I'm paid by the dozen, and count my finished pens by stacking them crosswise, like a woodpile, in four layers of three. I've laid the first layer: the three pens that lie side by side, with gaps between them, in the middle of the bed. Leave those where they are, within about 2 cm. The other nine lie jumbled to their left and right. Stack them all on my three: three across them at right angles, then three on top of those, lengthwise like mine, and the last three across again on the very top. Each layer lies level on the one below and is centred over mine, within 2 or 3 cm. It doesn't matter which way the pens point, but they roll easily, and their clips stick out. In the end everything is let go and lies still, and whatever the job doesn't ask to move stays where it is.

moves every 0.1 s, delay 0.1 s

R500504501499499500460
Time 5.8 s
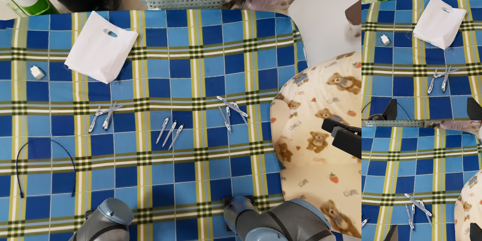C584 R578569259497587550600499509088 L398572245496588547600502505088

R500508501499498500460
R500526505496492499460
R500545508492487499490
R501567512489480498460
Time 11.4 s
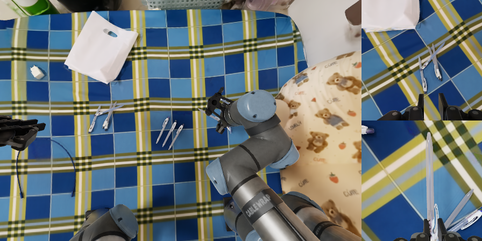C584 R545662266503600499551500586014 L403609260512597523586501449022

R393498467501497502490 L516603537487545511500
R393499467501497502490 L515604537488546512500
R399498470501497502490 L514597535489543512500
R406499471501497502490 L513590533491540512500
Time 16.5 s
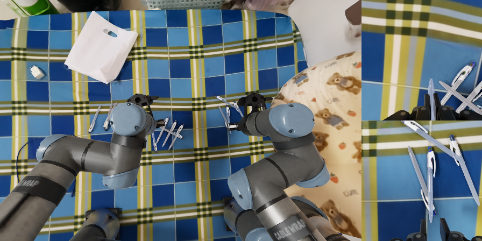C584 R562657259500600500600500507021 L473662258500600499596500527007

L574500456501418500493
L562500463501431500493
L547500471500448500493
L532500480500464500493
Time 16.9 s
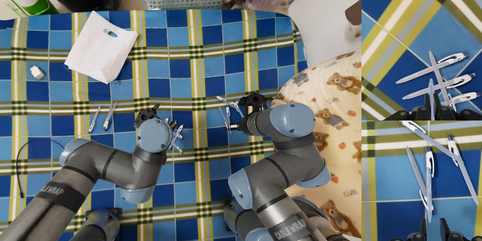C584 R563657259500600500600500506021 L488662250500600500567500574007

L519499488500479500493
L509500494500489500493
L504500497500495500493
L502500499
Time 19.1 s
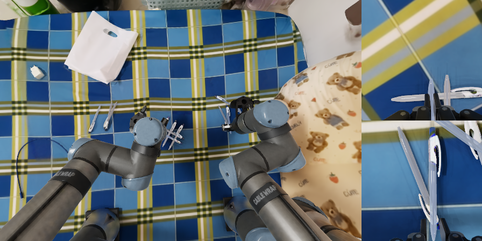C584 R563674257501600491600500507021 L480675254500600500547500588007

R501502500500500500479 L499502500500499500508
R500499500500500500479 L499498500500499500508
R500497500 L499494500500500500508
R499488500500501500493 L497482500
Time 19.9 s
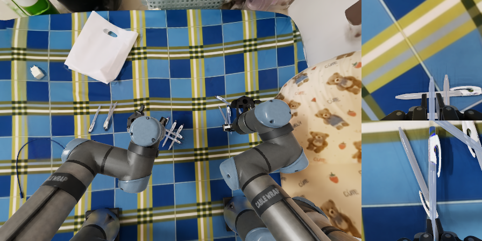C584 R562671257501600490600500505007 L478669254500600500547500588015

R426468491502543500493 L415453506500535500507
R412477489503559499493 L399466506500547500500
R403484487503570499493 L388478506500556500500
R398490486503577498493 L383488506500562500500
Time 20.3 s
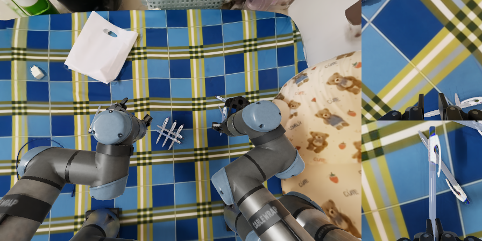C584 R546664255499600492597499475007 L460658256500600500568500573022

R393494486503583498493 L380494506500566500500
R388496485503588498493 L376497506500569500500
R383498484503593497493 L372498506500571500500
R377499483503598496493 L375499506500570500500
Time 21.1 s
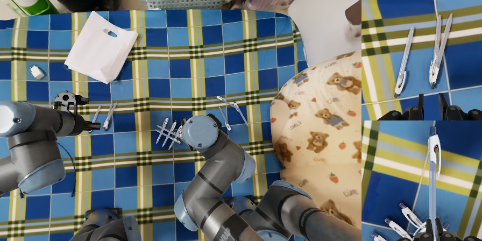C584 R508662251498600498524499403007 L411656260500600500599500488022

R404500484501576497493 L466500500499519500500
R425500486501559498493 L482500500499510500500
R445500489500543498493 L491500500499504500500
R465500493500527499493 L496500500
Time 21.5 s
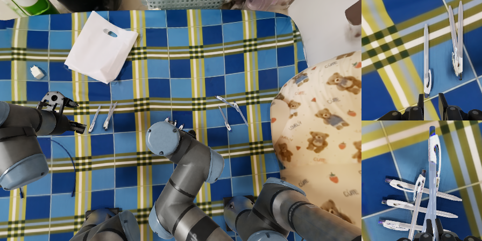C584 R488662248499600499470499405007 L400656260500600500595500468022

R480500496500515499493 L498500500
R490500498500507500493
R495500499500503500493
R497500500
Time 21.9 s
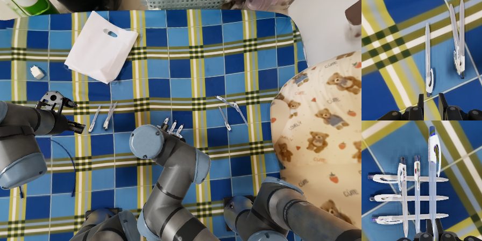C584 R482662247500600499454499411007 L400656260500600499594499467022

R498500500
hold
hold
hold
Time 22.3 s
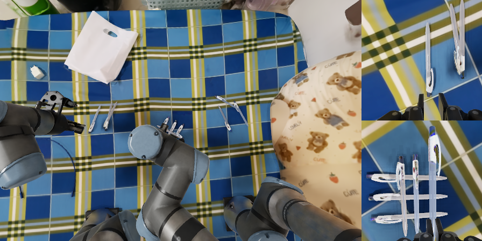C584 R481662247500600499453499412007 L399656260500600499594499467022

hold
R499505501 L502508503
R497510502 L503515506
R492520505 L506529519
R487527507 L510540530499501500500
R485531508 L511546535
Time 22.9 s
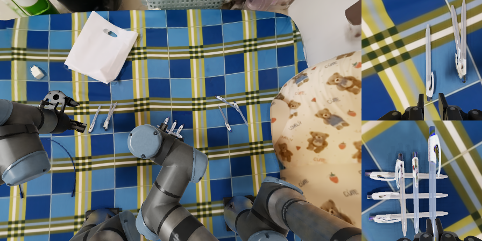C584 R480664247500600499454499411007 L400659262500600499594499467022

R483533509 L511547537
R488529507 L509540528
R492525505 L506533519
R496519503 L504523511
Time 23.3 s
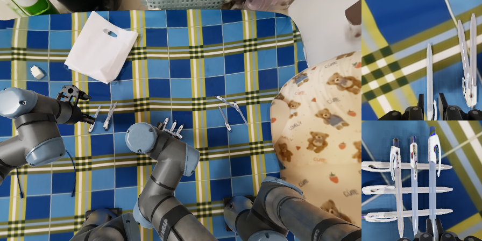C584 R476672249500600499454499411007 L403670270500600498594499467022

R498514501 L502516506
R499509501 L501510503
R500506500 L500506501
R501504500500501500514 L500503501499500500478
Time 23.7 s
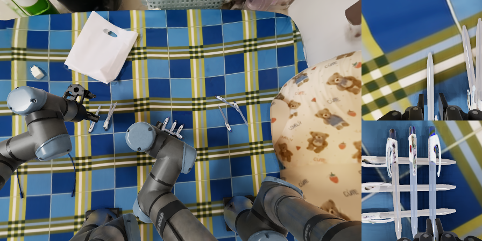C584 R475675250500600500454499411007 L403674272500600498594499467022

R502502499500501500508 L500502500499500500478
R502498499500501500508 L500499500499500500478
R502495499500501500508 L500495500
R503482501 L502485499500500500493
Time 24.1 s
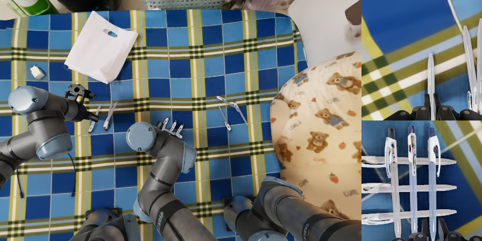C584 R475676250500600500453499412017 L403675272500600498594499467007

R504470502 L503475499500500500493
R517458510500500500507 L518465495500500500493
R529449519501500500507 L533459490
R550450532501501500507 L557459482501502500493
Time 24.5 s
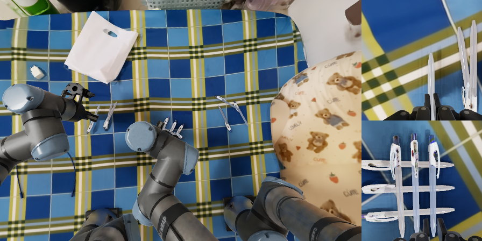C584 R477670250500600499453499412015 L405670271500600497594499467007

R568453542500501500507 L576462476501503500493
R582465550500502500500 L591473470501504500493
R590476555500503500500 L600482467501505500493
R594485557500503500500 L605490465501506500493
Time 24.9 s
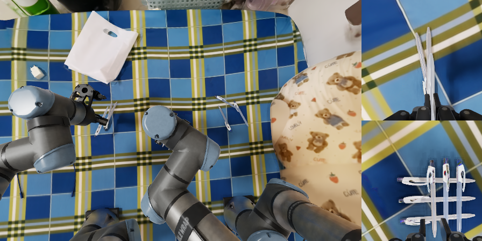C584 R491660259500600500452500412023 L421661267500600498594499465007

R597492557500503500500 L607495464501506500493
R599496557500503500500 L608497464501506500493
R599497557500503500500 L608499463501506499493
R599497558500503500500 L608499464501506499493
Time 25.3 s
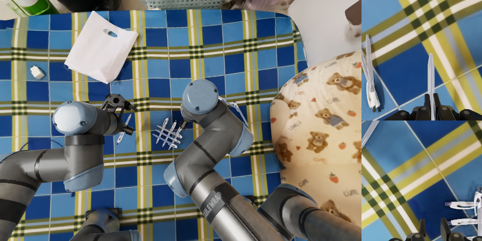C584 R514657273500600500450500413023 L447659258500600499592500460007

R598498559500503500500 L608500464501506499493
R592499555500503500500 L601500466500505499493
R586499551500503500500 L594500469500505500493
R567499539 L573500476500504500493
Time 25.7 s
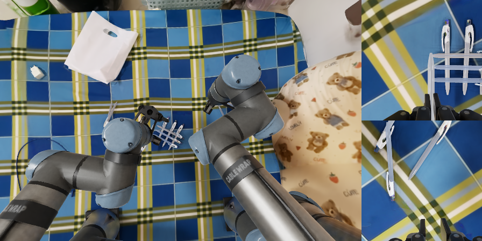C584 R537657287500600500448500415023 L472659250500600499590499456007

R549499529 L553500482
R531499518 L533500488
R518499510 L519500493
R509499505 L509500497
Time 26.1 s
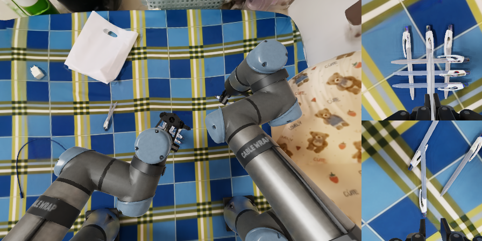C584 R551657294500600500446500416023 L487659245500600499589499454007

R505499503 L504500498
R502499502 L502500499
hold
hold
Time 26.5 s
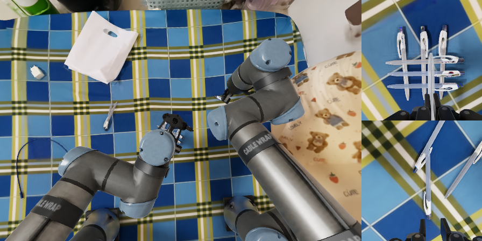C584 R552657295500600500446500416023 L488659244500600499589499453007

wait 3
R503508498 L500505503
R506516496500500499500 L501510505
R518529489498500497500 L506520513
R529540482497500495500 L509527521
R533545479496500494500 L511531523
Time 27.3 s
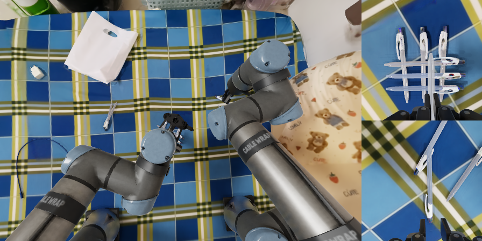C584 R554660295501600499446500416023 L489662245500600499588499453007

R534548478496500494500 L512532524
R526541483497500496500 L509529518
R518533488498500497500 L507525512
R510524492 L504518507
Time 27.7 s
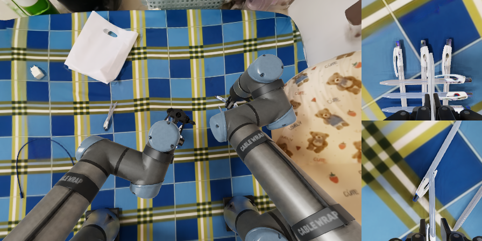C584 R561670290505600496446500416023 L491669250500600499588499453007

R505516495 L502513504
R503510497 L501508502
R501507498 L501505501
R501504499500500500478 L500503500499500500514
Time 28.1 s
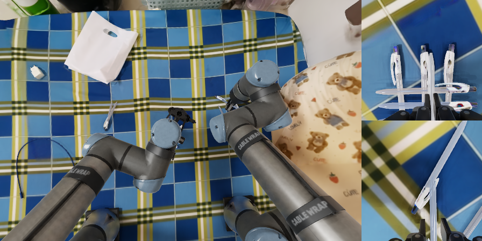C584 R563675289506600496446500416023 L492672252500600499588499453007

R501502499500500500478 L500502500499500500508
R501499499500500500478 L500498500499500500508
R501496499 L500495500500500500508
R499486498500500500493 L499483500
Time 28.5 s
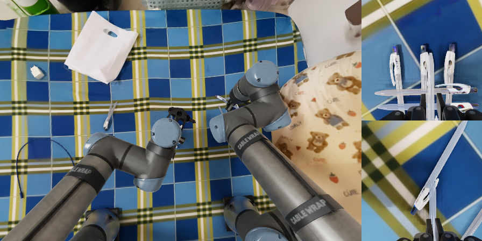C584 R563675289506600496446500416007 L492673252500600498588499453016

R497476497500500500494 L497473501
R482466490500496500494 L481462504500499500507
R468458484501492501494 L465455507500499500507
R445459473501478501494 L441456510500498500507
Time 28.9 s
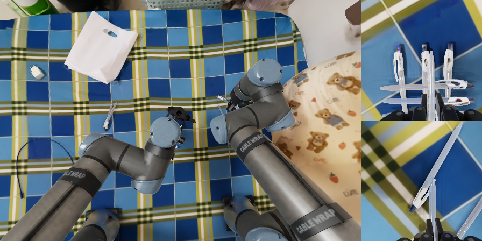C584 R562671288507600495447500415007 L491668252500600498589499454015

R428462463501467502494 L421459513501497500507
R414473454501454502494 L405470515501496500500
R406482449500445503494 L395480516501495500500
R402490447500440503494 L390488516501494500500
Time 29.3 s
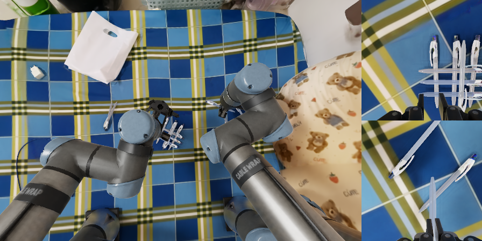C584 R547662281506600498469500405007 L474659255500600499590499456022

R400494445500437503494 L388493516500494500500
R399497445500435503494 L387496516500494500500
R399498444499435503494 L387498516500494500500
R399499444499434503494 L394498515500494500500
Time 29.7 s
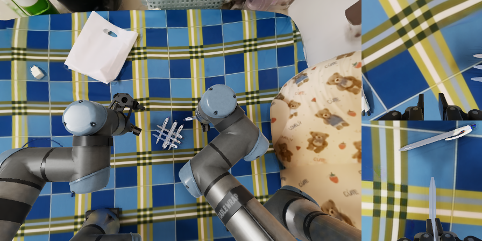C584 R523660268504600500520500402007 L447657260500600499592499460022

R398499444498434503494 L402499514501494500500
R405499447498439503494 L424499510501496500500
R411500451498443502494 L444499507501497500500
R431500462499456502494 L465499505
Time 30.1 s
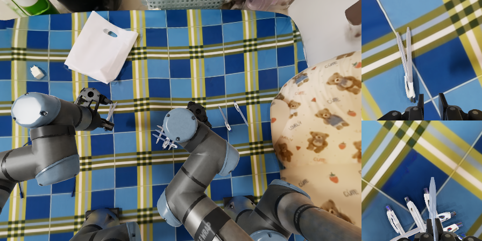C584 R499660256502600501568499426007 L424657264501600499593499464022

R449500472499468501494 L480499503
R468500483499480501494 L490498502
R481499490500489500494 L495498502
R490499495500494500494 L498498501
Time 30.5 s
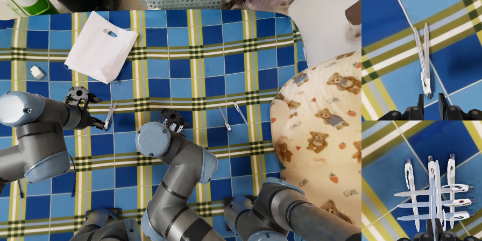C584 R485660248500600500587500450007 L418657264501600500594499465022

R495499497
R497500498
hold
L502500500
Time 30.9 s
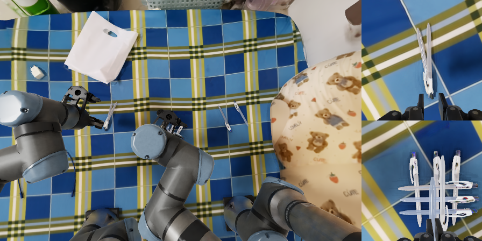C584 R484660248501600500588500453007 L417656265501600500594499466022

hold
hold
hold
hold
hold
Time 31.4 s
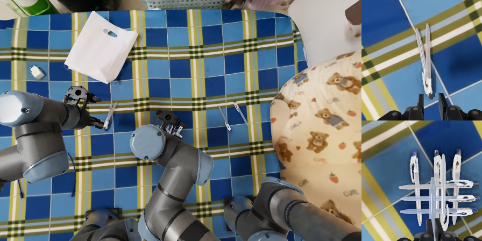C584 R483660247501600500589500454007 L418656265501600500594499465022

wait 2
R502505502 L501505503499500500495
R503510504499501501494 L502509507499500500495
R507520511498500501494 L508512525497500501495
R511528518496500502494 L514514541495500502490
R512532520496500502494 L520526560493500503500
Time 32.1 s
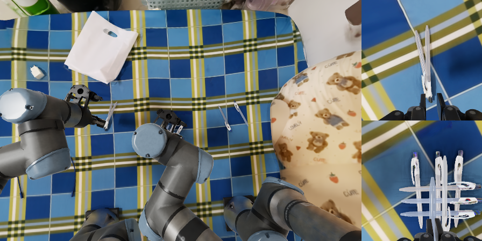C584 R483662249500600500588500453007 L418658267501600499594499466017

R513534521495500502494 L525538572491500503500
R510530515497500501494 L524545568492500503500
R508526510 L522550560493500503505
R505520505 L516543541495500502505
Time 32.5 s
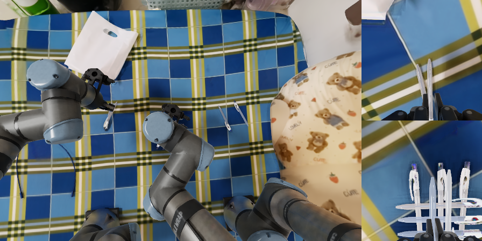C584 R486669253498600497588500453007 L424665282498600492594499466012

R503515502 L510535526497500501505
R502510501 L505524512499500501505
R502506500 L501515503
R502504500499500500514 L497509494
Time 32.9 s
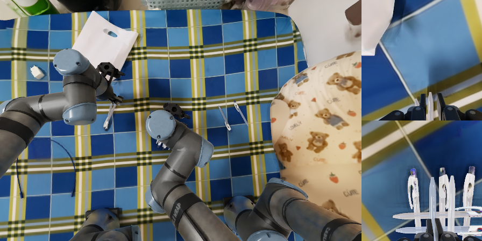C584 R487673254498600496588500453007 L427674290497599489594499466017

R502502499499500500509 L495505486
R501499499499500500509 L493503480
R501496499500500500509 L491500477
R502485500 L492499480
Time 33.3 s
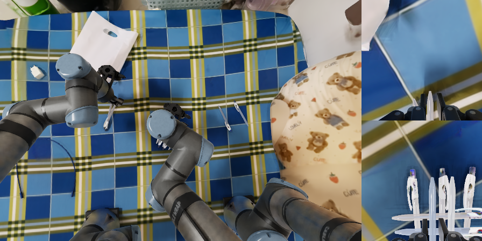C584 R487674254498600496588500453017 L426676287497599489594499466017

R504474500 L493499484
R518463503500498500507 L495500489500500500483
R531455506500496500507 L497500493500500500483
R554456509501489500507 L498497496500500500483
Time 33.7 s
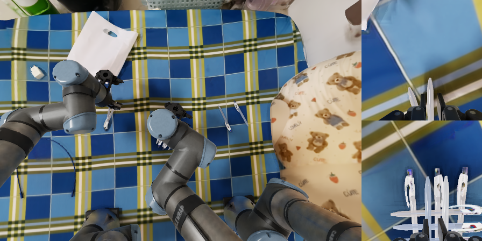C584 R489669254498600495589499454015 L424676283497599489594499466017

R572459511501483500507 L498494498
R588470513502477500500 L500483498500500500493
R597480513502473500500 L502474497500500500493
R602488514502470500500 L516463489500500500493
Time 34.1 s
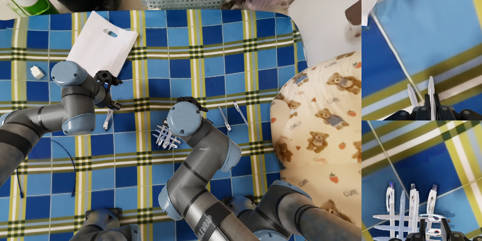C584 R504660257499600496594500465023 L424675283497599489594499466007

R604493514502469500500 L530457482501501500493
R605496514502468500500 L553457469502503499493
R606497514502468500500 L570461457503504499493
R606498513502468500500 L584472448504506498493
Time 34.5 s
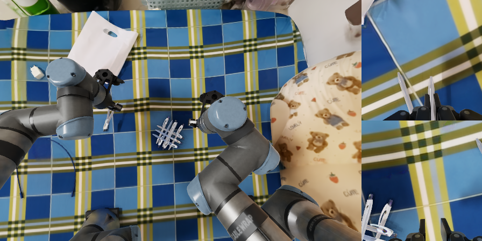C584 R529658260500600497599500490023 L431666279497599490594499465007

R606498513502468500500 L592481443505507498493
R606499513502468500500 L596489440506507498493
R606499514502468500500 L598494440506507497493
R599499513502470500500 L593497443506507497493
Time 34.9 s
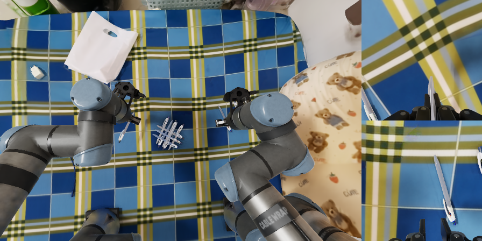C584 R555658264500600498599500517023 L452660266498600494592499460007

R592498512502472500500 L586499446506507497493
R571499509501478500500 L566499458504505498493
R552498507501484500500 L548499469503504498493
R532498505501490500500 L530499480502502499493
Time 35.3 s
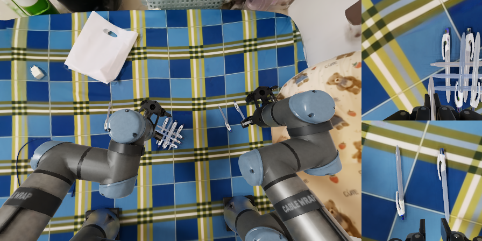C584 R577658266500600499592500539023 L472660253500600498589499455007

R518498503501495500500 L517500489
R509498503 L509500494
R504498502 L504500497
R502498502 L502500498
